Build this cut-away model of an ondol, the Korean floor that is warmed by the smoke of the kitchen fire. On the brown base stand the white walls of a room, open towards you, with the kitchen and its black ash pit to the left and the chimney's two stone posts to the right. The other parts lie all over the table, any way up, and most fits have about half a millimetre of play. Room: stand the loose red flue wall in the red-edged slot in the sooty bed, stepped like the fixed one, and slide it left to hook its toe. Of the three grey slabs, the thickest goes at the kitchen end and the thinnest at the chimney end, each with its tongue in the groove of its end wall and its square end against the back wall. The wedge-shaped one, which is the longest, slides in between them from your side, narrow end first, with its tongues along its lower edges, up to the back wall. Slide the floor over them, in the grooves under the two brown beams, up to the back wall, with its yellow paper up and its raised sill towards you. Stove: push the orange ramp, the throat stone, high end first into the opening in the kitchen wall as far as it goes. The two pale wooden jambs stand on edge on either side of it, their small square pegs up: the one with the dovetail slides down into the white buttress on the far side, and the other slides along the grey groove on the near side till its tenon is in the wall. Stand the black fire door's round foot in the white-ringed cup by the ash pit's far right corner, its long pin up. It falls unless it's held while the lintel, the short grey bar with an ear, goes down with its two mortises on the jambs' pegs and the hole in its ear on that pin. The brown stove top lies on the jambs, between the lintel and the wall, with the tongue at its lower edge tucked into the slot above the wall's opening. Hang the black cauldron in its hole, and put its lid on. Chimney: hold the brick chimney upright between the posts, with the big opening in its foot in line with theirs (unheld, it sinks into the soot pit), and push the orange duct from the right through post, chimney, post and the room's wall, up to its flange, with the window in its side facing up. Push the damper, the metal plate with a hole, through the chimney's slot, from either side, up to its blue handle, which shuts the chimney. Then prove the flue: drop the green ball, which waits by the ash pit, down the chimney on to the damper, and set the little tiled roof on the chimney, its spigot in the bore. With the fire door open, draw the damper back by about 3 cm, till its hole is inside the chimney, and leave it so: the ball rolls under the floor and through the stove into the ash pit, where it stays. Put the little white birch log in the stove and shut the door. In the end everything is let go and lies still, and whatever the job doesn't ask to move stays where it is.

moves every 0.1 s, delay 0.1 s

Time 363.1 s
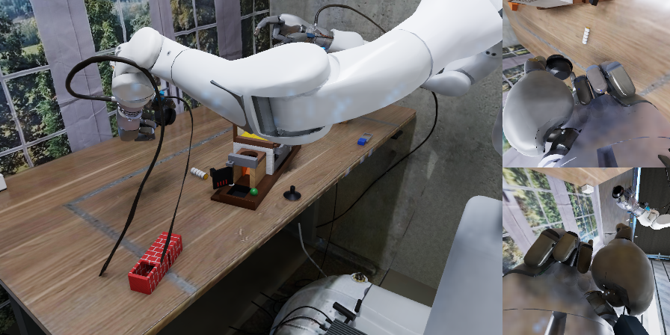C528 R513552538430542441572539442059e649572525 L454582477562544565435575512055e517536367

R487497490494500506500 L517496517505502495490e503513506
R488503491495500506500 L517496517505501495490
R485506491493501508500 L521493521507501494490
R482511486491501508500 L527491527508502493490
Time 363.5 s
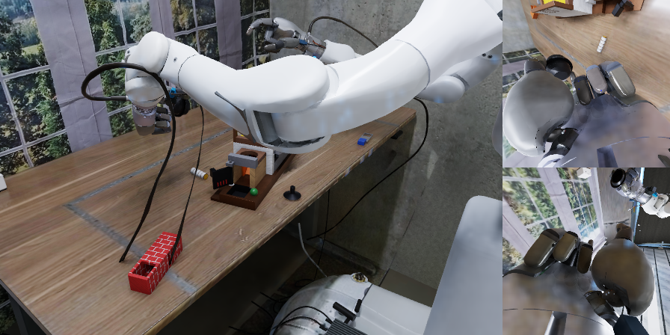C528 R508553534426529439567541438059e643575520 L461579485567533567441578521055e517540369

R488507491494500505500 L518496517505502495490
R495501496498500502500 L517496517505502495490
R499496501 L521493521507501494490
R500496501 L526492526508502493490
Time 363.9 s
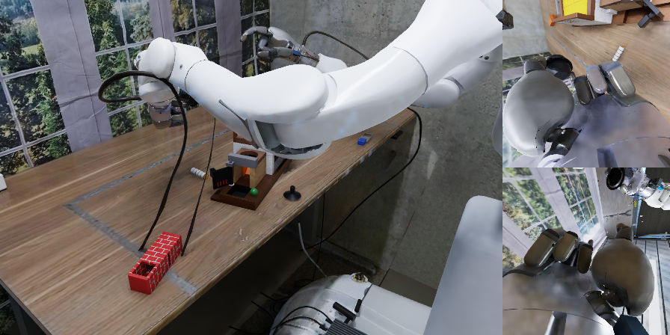C528 R504555532425523438565540436059e638577517 L469576494570521568448580529055e518544372

R500498501 L518496517505502496490
R500498501 L517496517505501496490
R500498501 L521492522507501494490
L528491527509503492490
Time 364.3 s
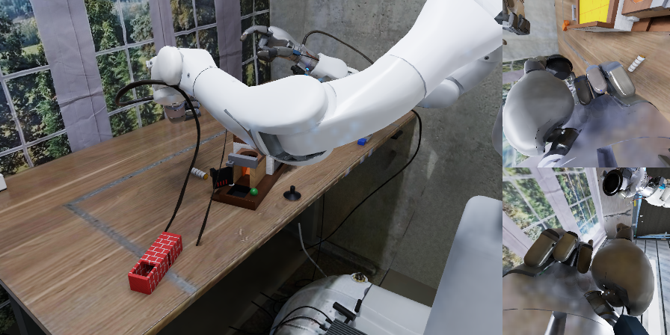C528 R504555532425523438565540436059e638577517 L477572502573510568454581537055e520548375

L518496517506502495490e507515510
L516496516505501496490e508515510
L520493520507501494490
L525491524508502493490
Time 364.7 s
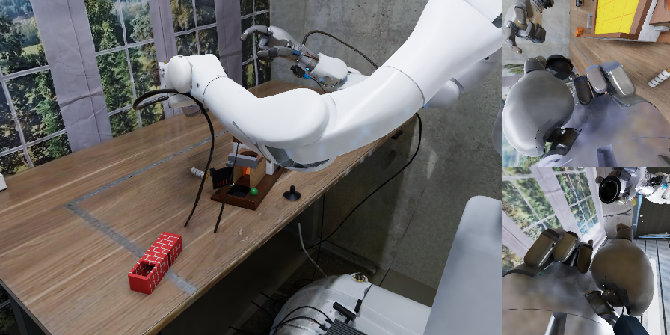C528 R505555532425522438565540436059e638577517 L484569510575498567462580546055e522554379

L518495517506501495490
L514495514505501496490
L513495513504501497490
L513496513504501497490
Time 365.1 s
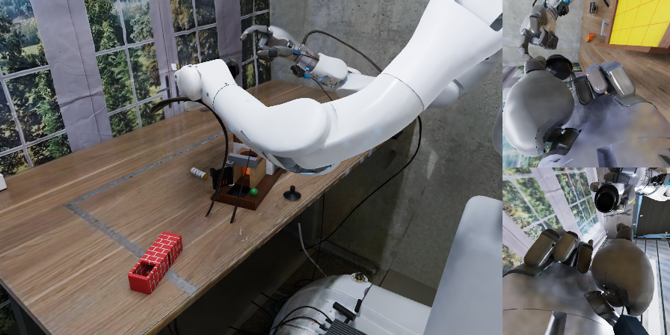C528 R504554532425522438565541436059e638577517 L491566516575488565467578553055e524558383

L511498510503500497490
L509499508502500497490
L508499506502501498490
L507498506
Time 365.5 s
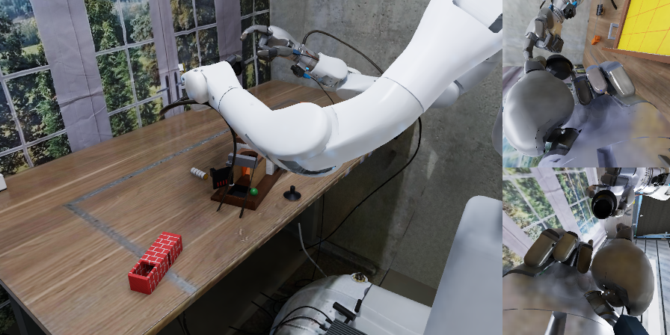C528 R504554532425522438565541436059e638577517 L494565520575483564470577556055e526560386

L506500505502500498490
L506500506
L507501505501501498490
L505501503
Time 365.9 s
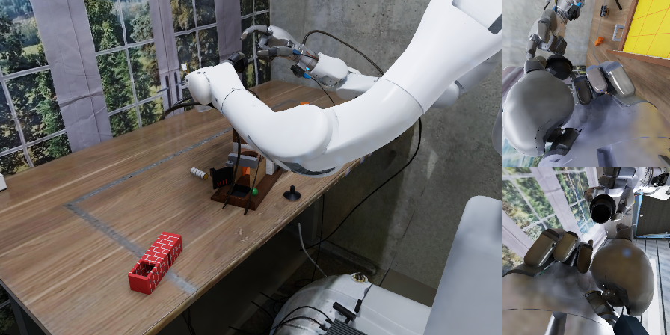C528 R504554532425522438565541436059e638577517 L496564522575480563471576558055e526560387

L503501502
hold
hold
L502501500
L502501500
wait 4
R499510500499500501500
R498518499498500502500
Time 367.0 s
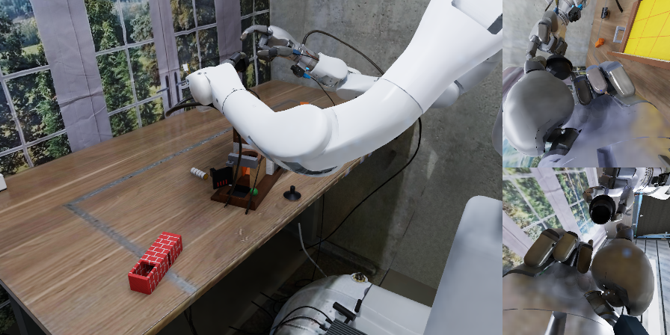C528 R505555532424521438564541435059e637577517 L497564522575480563472576558055e526561387

R497523498498500502500
R497514498
R495509497
R494507495499500500500
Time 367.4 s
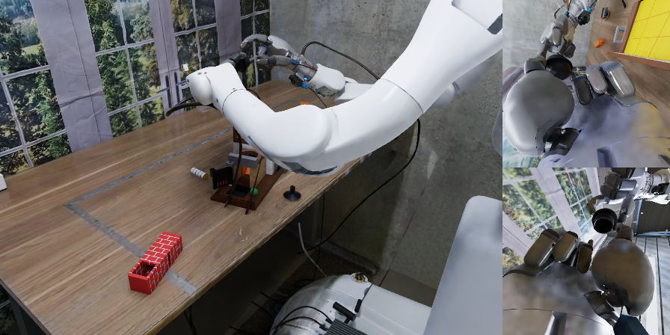C528 R504561532423518438563542434059e634577516 L497564522575480563472576558055e526561387

R494508493
R495507494499500501500
R494505494
R494504494
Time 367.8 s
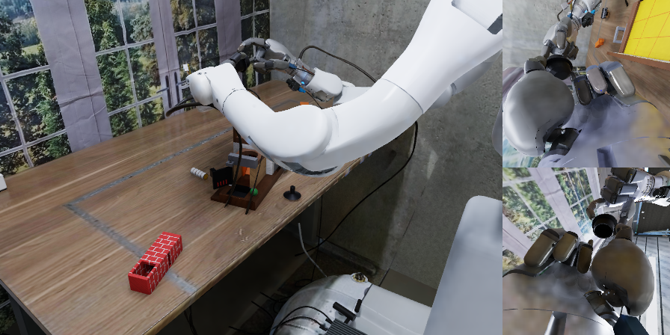C528 R501563530423517439562541433059e632576515 L497564522575480563472576558055e526561387

R494502494
R495502495
R497502497500499499467
R499502498500499499467
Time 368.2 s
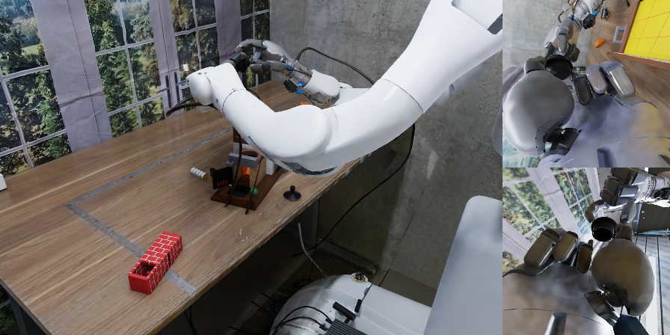C528 R500563529423517438562541434041e630576515 L497564522575480563472576558055e526561387

R500502499500500499487
R500502499500500500487
R500502499500500500487
R500502499
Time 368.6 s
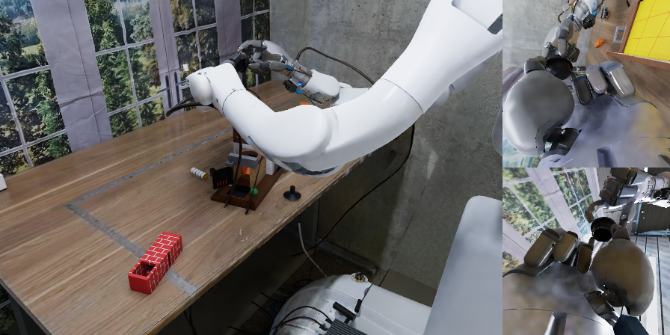C528 R500563529423517438562541434041e630576515 L497564522575480563472577558055e526561387

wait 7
L500500500
L501501500
L501501500501500500520
L500500500501500500520
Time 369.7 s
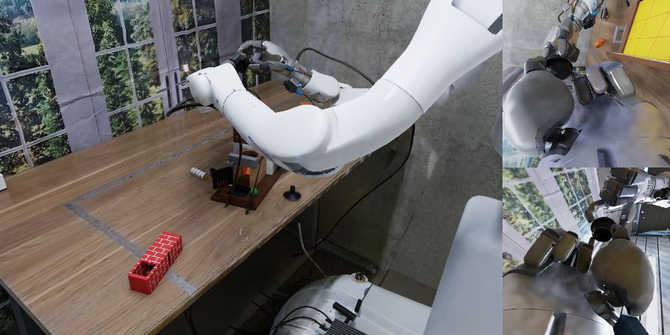C528 R500563529423517438562541434041e630576515 L497564522575480563472576558058e527561387

L500500501500500500511
L499501500
hold
hold
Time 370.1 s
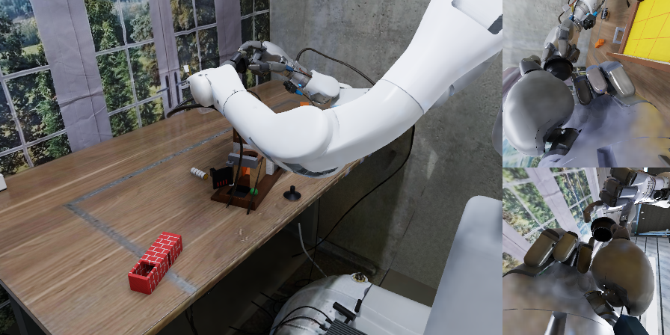C528 R500563528423517438563541434041e630576515 L497564522575480563472576558070e527561387

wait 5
L498500498
L496501496
L491502493
L488503491
L490502493
L492502494
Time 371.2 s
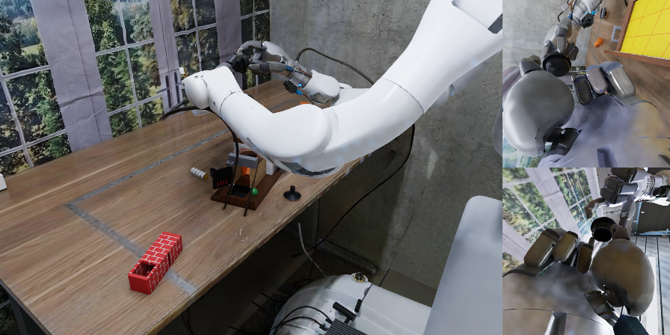C528 R500563528423517438563541434041e630576515 L494565520575480562472577558070e526560386

L492501495
L491502494
L492501494
L493502494
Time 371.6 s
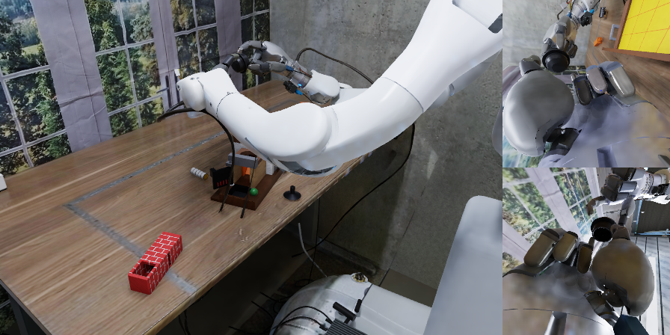C528 R500563528423517438563541434041e630576515 L492566518575480562473577558070e525559386

L492502495
L494501497
L497500498
hold
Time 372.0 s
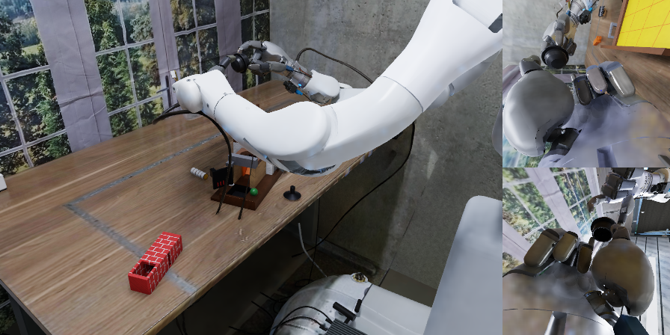C528 R500563528423517438563541434041e631576515 L490566517575480563472576558070e525559385

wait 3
R500505493505499496490 L491503487499500500500
R501510485509498492490 L483505476497501499500
R503511482510497492490 L478507473496500499500
R503511481510497492490 L484511473495500500500
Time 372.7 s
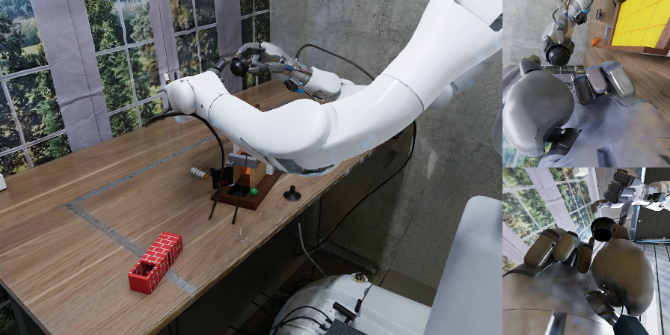C528 R500566524427529439567542439041e634577515 L485568509576481562474578556070e524557382

R503511481511498491490 L490516470494500500500
R503509481510498492490 L492519471494500499500
R503509480510497492490 L497521471494501499500
R503510480511497491490 L499523471494501499500
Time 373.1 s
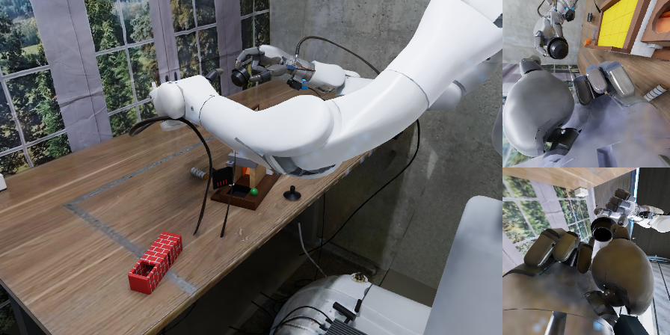C528 R500571517433546442575541447041e639578515 L483573498577485562475582551070e523554376

R503508481510497492490 L499524472494501499500
R503508480510497492490 L501523472494501499500
R502510479511498492490 L502524471494500499500
R502508480510498493490 L503524473494500499500
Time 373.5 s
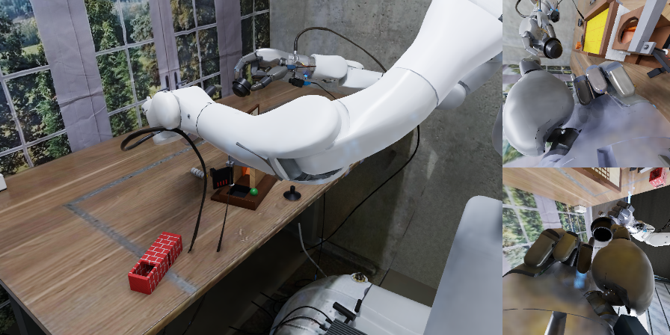C528 R500575510442563448581538456041e642578516 L482582487577489563476586544070e524552369

R503508480510497492490 L503523473494501498500
R503510480511497491490 L502523471494501499500
R502507481510497492490 L501524472495501499500e506501490
R501506480510497493490 L501525471496501499500e507503491
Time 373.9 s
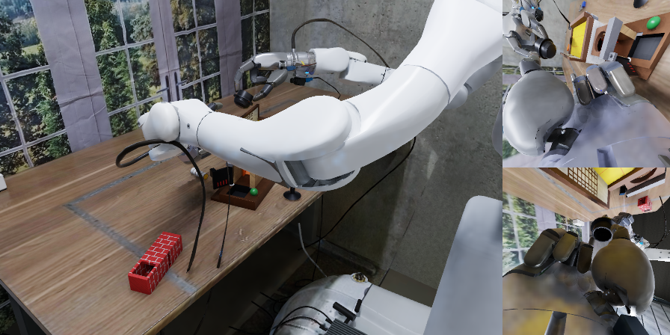C528 R502579502453576455587533464041e642577516 L484590476578493562478590538070e526551364

R501507480511497492490 L499523471497500499500
R501506480510497493490 L498522472497499499500
R501508478512497491490 L498514483
R501512475514497489490 L499506493
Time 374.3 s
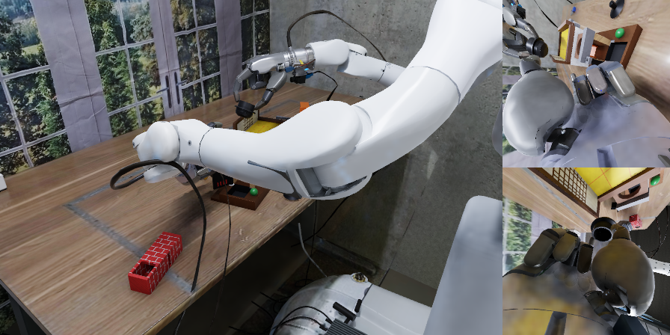C528 R502584496465588467592525471041e639576518 L483597467578494562479591535070e528551361

R500511472514496489490e480493507
R500512472515495489490e476491506
R500515478515495489490
R499513481512496491490
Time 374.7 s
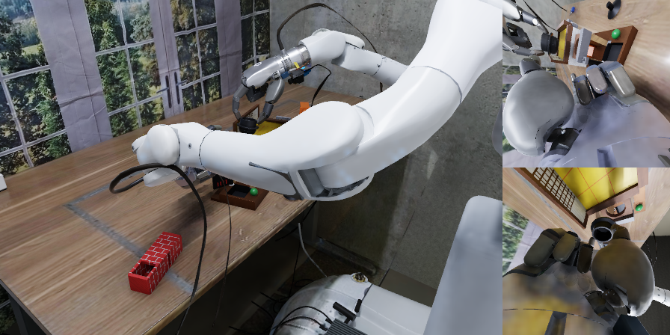C528 R503591486483597485597514480041e632574519 L483597466578494562479591535070e528551360

R498510486509497493490
R499510491507498495490
R498509495506499496490
R499509496504499497490
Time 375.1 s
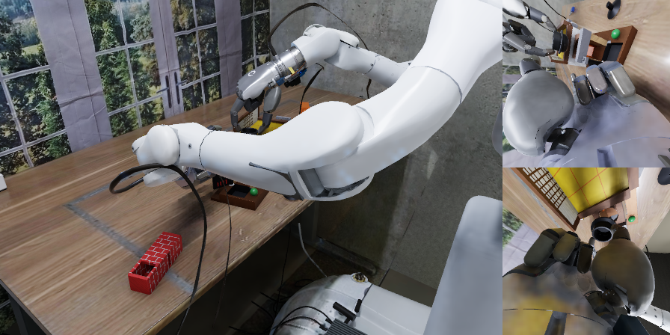C528 R503596483492600495598507484041e625572519 L483597466578494562479591535070e528551360

R499507497503499498490
R499507498504499497490
R499507498504499497490
R498505498503499498490
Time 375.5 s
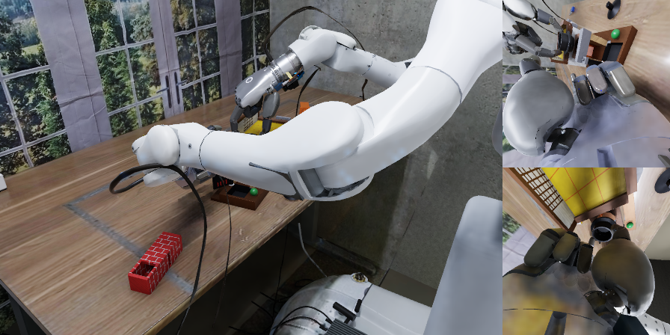C528 R503599482496600500599504485041e623572518 L483597466578494562479591535070e528551360

R499505499
R499502499
hold
hold
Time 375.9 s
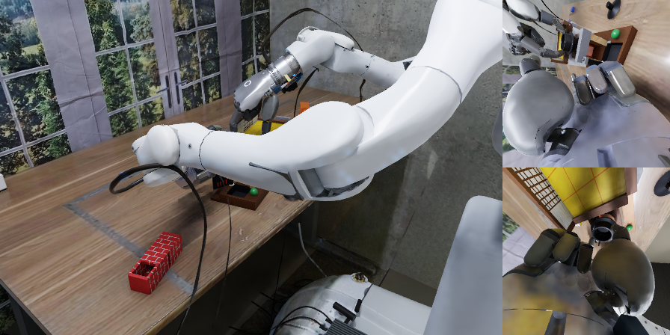C528 R503600482498600501599503486041e622571518 L483597466578494562479591535070e528551360

hold
R498502500
R498505500501499501490
R499507500
R501508500
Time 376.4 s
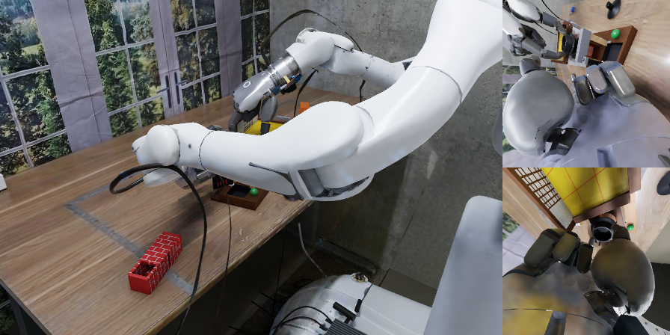C528 R502601481496600502599504487041e622572518 L483597466578494562479591535070e528551360

R501509501
R502509501
R502506501
R502504501
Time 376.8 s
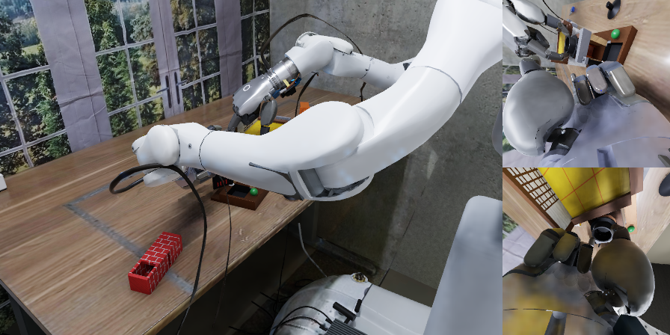C528 R502603481496600502599504486041e622572518 L483597466578494562479591535070e528551360

R501503501
R501503501
R501502500
hold
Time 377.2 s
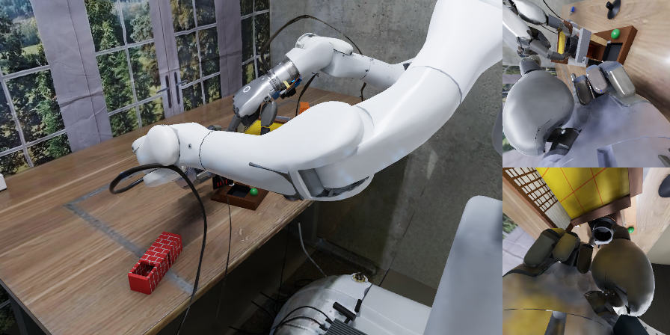C528 R502604481497600502599504487041e623572518 L483597466578494562479591535070e528551360

hold
R501502501
R501503501
R501504500
R500504500
R501505501
R501505502
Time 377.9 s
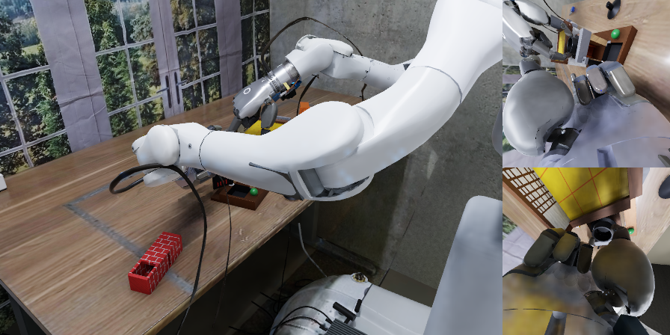C528 R502605481496600502599504487041e623572518 L483597466578494562479591535070e528551360

R501504502
R501502501
R501502501
R501502501
R501501501
R501501501
R501502501
R501502501
R501501501
R501501501
R501502501
R501502501
hold
R501501502
R502501503
R502502503
R501503502
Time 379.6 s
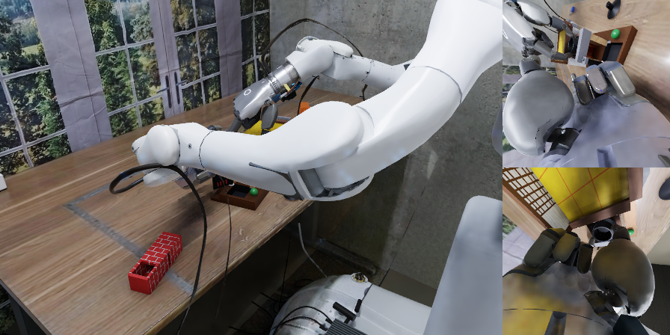C528 R502606481496600502599504487041e623572518 L483597466578494562479591535070e528551360

R501503502
R501503502
R501503502
R501503502
R501503502
R501502502
R501502502
R501502502
R501502502
R501502502
R501502502
R501502502
R501502502
R500501501
R499500500
R499500500501500500519
R500500500501500500519
R500499499500500500510
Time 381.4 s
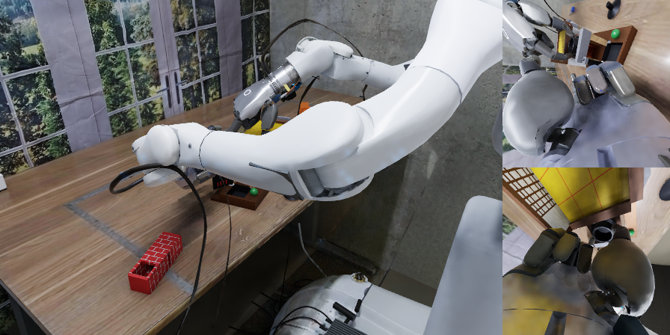C528 R503607483497600503599503486053e624572518 L483597466578494562479591535070e528551360

R498494495
R497494495
R497494495
R497493495
R497493494
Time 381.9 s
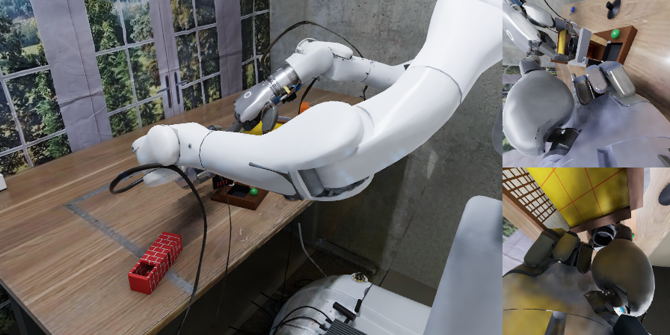C528 R503608483498600503599503486054e624572518 L483597466578494562479591535070e528551360

R497493494
R497493495
R497493495
R497493495
R498494496
R498494496
R498495497
R498496497
R498496497
R498496498
R498496498
R498497498
R499497498
R499497498
R499498499
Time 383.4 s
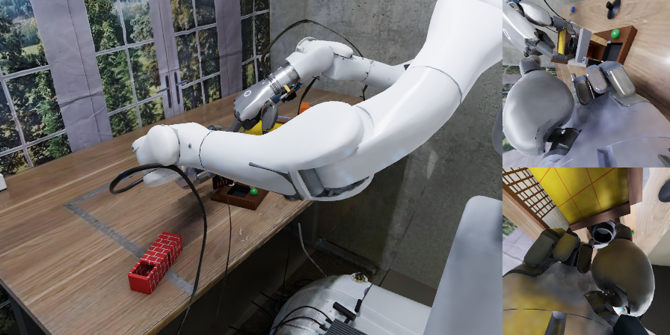C528 R503606482497600502599504487054e623572518 L483597466578494562479591535070e528551360

R499498499
R499498499
R499498499
R499498499
R499498499
R499498499
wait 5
R500497500
R500494500
R500489500
R501486500
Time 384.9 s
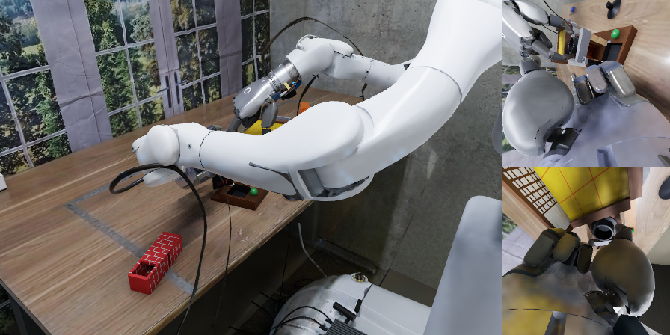C528 R503604482496600502599504487054e623572518 L483597466578494562479591535070e528551360

R501481500
R501478500
R505473496505493501500
R510470493509487502500
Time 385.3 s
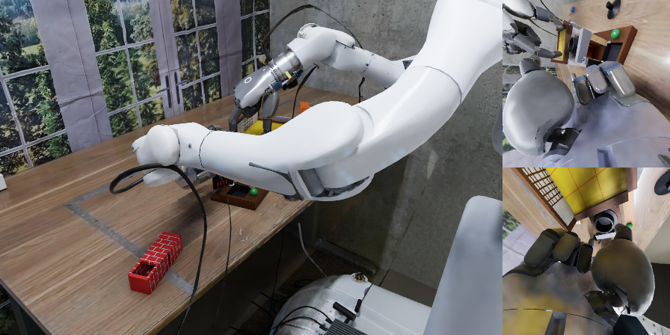C528 R504595480496600504599504490054e621570520 L483597466578494562479591535070e528551360

R517482490511484503496
R523497488511484503500e506488520
R529511484511484502490e512492518
R529515483511484502492
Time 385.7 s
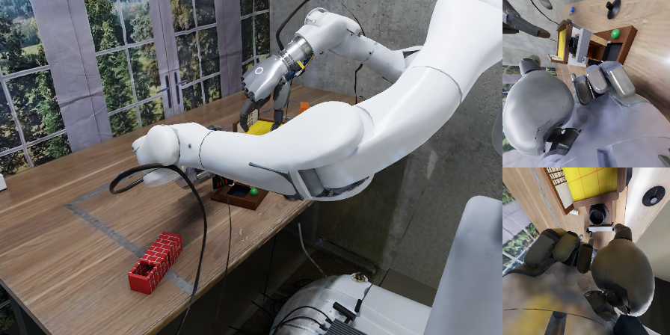C528 R512591475490598516599508513047e622566525 L483597466578494562479591535070e528551360

R520512487507490501500
R520514489507491500492
R525519486508488501492
R523518487507489501500
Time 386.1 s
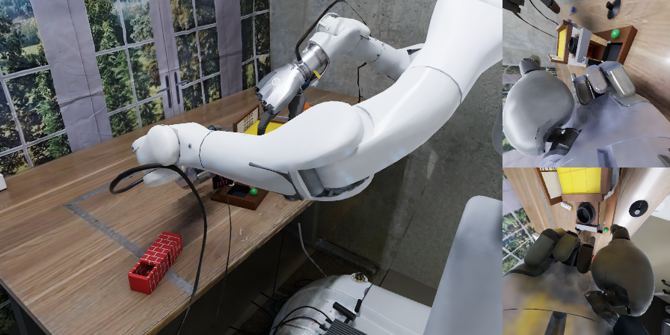C528 R520596469484596525595508530036e625566528 L483597466578494562479591535070e528551360

R523520487507490500494
R525522486508488501493
R522520487506489500500e509499505
R520523490507490500500
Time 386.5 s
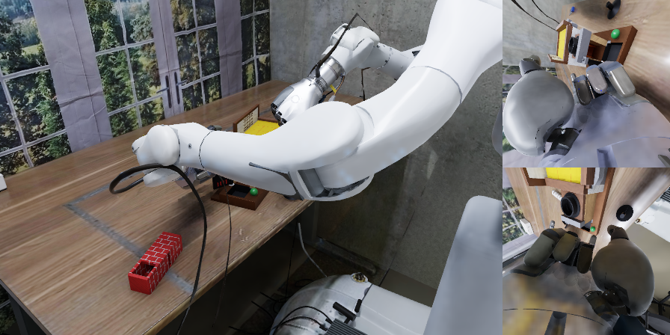C528 R528603463478593530589506545029e629566529 L483597466578494562479591535070e528551360

R517523493508489501500
R518522492507489501500
R511520497505492501500
R506519500504494500500
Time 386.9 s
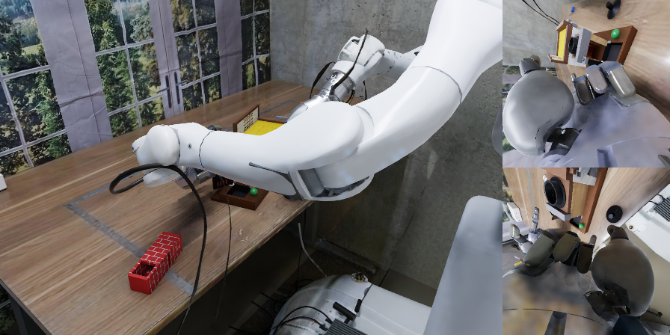C528 R533610460471589535582505557029e630566530 L483597466578494562479591535070e528551360

R504519502504496499500
R503515503504496499500
R503512502503497500500
R502510502502497500500
